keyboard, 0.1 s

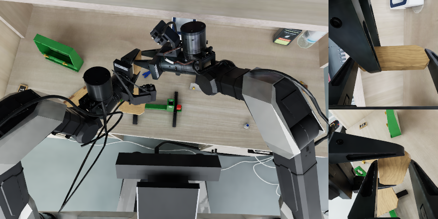R -69 593 291, -89 36 29, 42 39 82, 35. L -78 613 283, 44 38 81, -8 92 -39, 76. Camera 830, 0 97 23, 100 0 0

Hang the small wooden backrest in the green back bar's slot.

R> x35 L> z14
